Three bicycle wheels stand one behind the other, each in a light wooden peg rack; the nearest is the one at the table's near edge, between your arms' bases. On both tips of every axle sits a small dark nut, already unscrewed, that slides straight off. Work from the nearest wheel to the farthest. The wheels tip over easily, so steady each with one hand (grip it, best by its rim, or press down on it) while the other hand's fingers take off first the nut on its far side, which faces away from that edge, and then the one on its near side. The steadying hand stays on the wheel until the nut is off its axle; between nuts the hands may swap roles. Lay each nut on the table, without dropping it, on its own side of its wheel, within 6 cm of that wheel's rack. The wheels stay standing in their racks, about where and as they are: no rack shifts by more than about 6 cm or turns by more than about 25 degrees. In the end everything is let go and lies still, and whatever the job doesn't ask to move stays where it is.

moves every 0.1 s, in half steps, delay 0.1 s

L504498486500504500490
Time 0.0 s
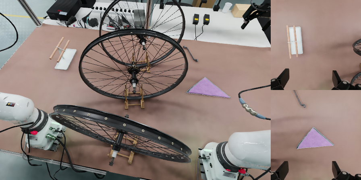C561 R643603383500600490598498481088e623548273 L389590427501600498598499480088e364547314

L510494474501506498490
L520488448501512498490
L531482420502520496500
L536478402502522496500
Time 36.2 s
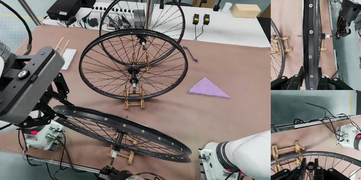C561 R475643238451583526419445521018e621573191 L454588275521598494473500404030e329563254

R498500486
R499500488500506500490
R504494491502506501490
R509488491502506501490
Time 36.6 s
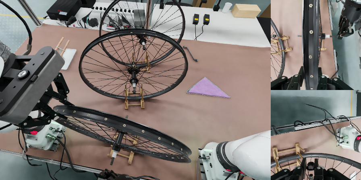C561 R475643236451583525419446521018e621573191 L454588275521598494473500404030e329563254

R521482488504504497490
R531478486505500494490
R549494481508492488490
R559514477510486483490
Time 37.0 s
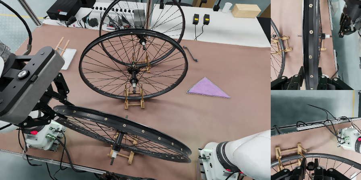C561 R478641233453585524416449519018e624573192 L454588275521598494473500404030e329563254

R570540478513480477490
R574558484516476476490
R572570492516476475490e532498506
R569576499516476475490e522494510
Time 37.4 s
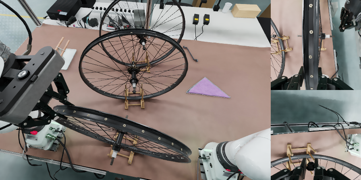C561 R487648229461589524409458506018e628572193 L454588275521598494473500404030e329563254

R564580500514476476490
R554588503512478475490
R548594507511480477490
R539594512511482477490
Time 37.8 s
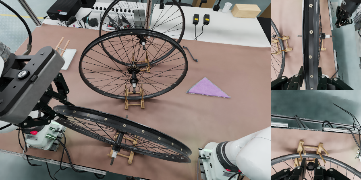C561 R496659229470592526405471493018e630571194 L454588275521598494473500404030e329563254

R529596518512482479490
R517596524513484482490
R510596527512484484490
R505598527513486486490
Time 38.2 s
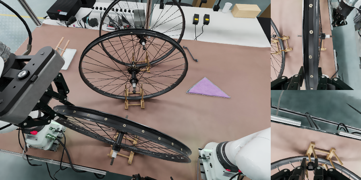C561 R502673231478593530403483483018e626571194 L454588275521598494473500404030e329563254

R501598527513486486490
R501598527512488488490e428502497
R498598528511488490490e422508496
R494598526510488489490
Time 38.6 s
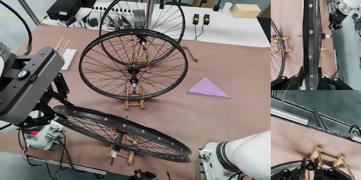C561 R503688235483592535403491476018e617573192 L454588275521598494473500404030e329563254

R492594523507488490490
R490566515505492494490
R488556512504494495490
R486550511504496497490
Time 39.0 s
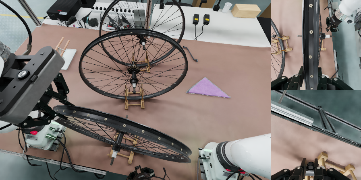C561 R503699237487592537404498471018e608575191 L454588275521598494473500404030e329563254

R486550511504496497490
R487548514
R488542516504496500490
R488536516
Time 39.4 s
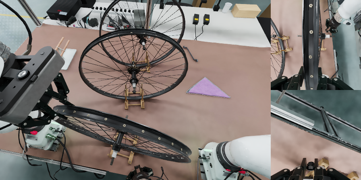C561 R503705238488592537405500469018e603576191 L454588275521598494473500404030e329563254

R489534515
R490528513
R490528513
R489528515
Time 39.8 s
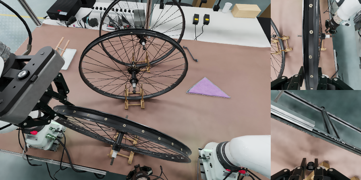C561 R503708238488592537405501468018e601577191 L454588275521598494473500404030e329563254

R488530516
R488526516505502504490
R489522515505502504490
R487518514505502504490
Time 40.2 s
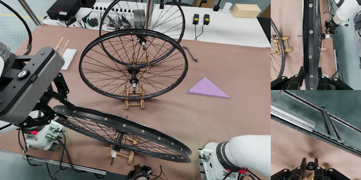C561 R503709238489592537405501468018e600577191 L454588275521598494473500404030e329563254

R488516512505502504490
R489516515505502504490
R489518515505502504490
R490518515505502504490
R490518515505502504490
R489516515505502504490
R489516515505502504490
R489516515505502504490
R489516515505502504490
R489516515505502504490
R490514515505502504490
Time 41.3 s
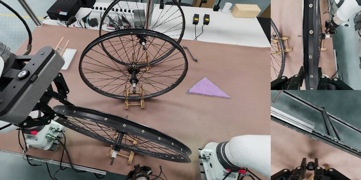C561 R502710238488592537405501468018e599578191 L454588275521598494473500404030e329563254

R490512515507500503490
R493506510505500503490
R496504505
hold
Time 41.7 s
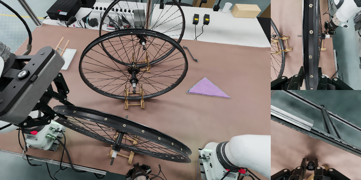C561 R501712240487591539405501468018e598580189 L454588275521598494473500404030e329563254

hold
hold
hold
R500498500500500500525 L500500500500500500540
R500500500500500500526 L500500500500500500540
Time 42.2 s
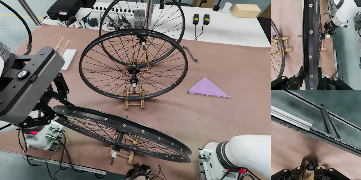C561 R501712240487591539405500468018e598581189 L454588275521598494473500404030e329563254

R500500500500500500526 L500500500500500500540
R500500500500500500516 L500498500500500500540
L502498501501500498527
L502498501501500498514
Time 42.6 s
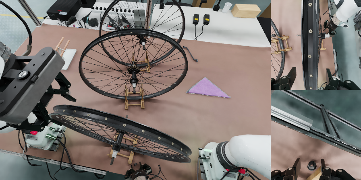C561 R501712240487591539405500468044e598581189 L453588275521598494473500404077e329563254

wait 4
R499500502
R499500502
R500500500
R500498500
R503480495 L499484502
R506462487500502500500 L496468503
R510434478498506504500 L494454504498494499500
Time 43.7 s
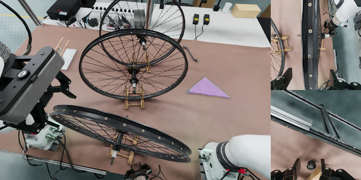C561 R500711240486591539405499468044e600580189 L453587275521598494473500404078e329563254

R521414470496512503500 L491444505498490499500
R530412465496514505500 L489446504496486503500
R541412469494516504534 L490448511496482505500
R550414475495516502534 L495452520496478505500
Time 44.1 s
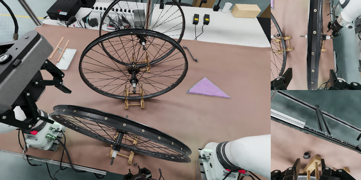C561 R499698234483591537404493472045e609578189 L452581276524597495479500402078e329563254

R556412480495518502533 L500452529495476506500
R552434489494516499519 L505460527495480506500
R555436491494514499505e564448546 L509464533495480506476
R557436496492516498500e565450549 L511466536495480506476
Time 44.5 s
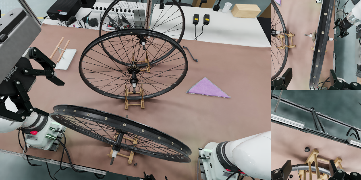C561 R501684229479591536404487476078e621575190 L451576279525597496490498401078e331562254

R561428493489516499500 L513464544494478508477
R559446497490514498500 L511468536495482506493
R561446498490514498500 L512470539495482506500
R563446503493514497500 L513472542495482506500
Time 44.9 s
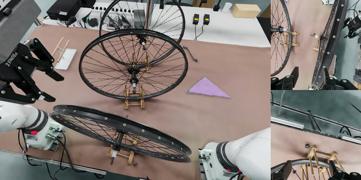C561 R504672225476592531404481481078e631572194 L452572285525597497500497400054e334561255

R564436506492516498500 L513472546495480506500
R558450514496514498500 L511476538495484506500
R558446518498516499500 L512476541495484506500
R560442524500518500500 L513476544495484506500
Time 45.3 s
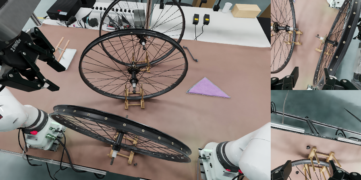C561 R507661220474593525404477485078e640570198 L453570291525597498510495401054e337559255

R562432527499518502500e577514523 L514476549495482506500
R558444532502516501500e568514521 L512478539495486506500
R561444531501516503500 L513480542493484506500
R563446534499518502500 L514480544493484506500
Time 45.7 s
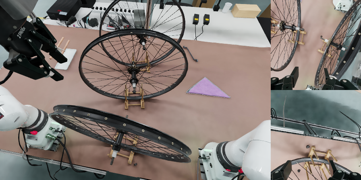C561 R511649218470593521405471489078e650571201 L454569297525597499518494402054e340557257

R564438537499520502500 L514480551493482506500
R560454542500518500500 L513480542495486506500
R560452542500518500500 L513482544495486506500
R561450544497520501500 L514482544495486506500
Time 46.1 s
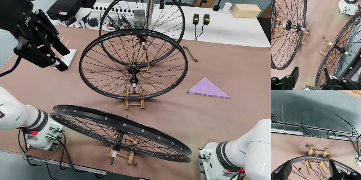C561 R515637216465592518406466494078e658575203 L455567303525597499526492404054e343556258

R563444545495522502500 L514482549495484506500
R557458547497520501500 L513482542496488505500
R559458548496520500500e544520523 L514482544494488504500
R560456551496520500500e542520524 L515482547494486504500
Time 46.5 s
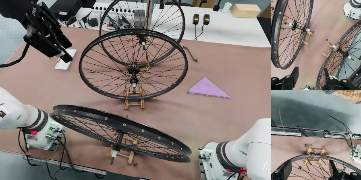C561 R519625216460590514409459499078e665579205 L457566309524597500533491406054e346554260

R561450553493522501500 L515482552494484504500
R555464553495520497500 L514484544494488504500
R553464556495522497500 L518484546494488504500
R552462562492524498500 L518486551495486502500
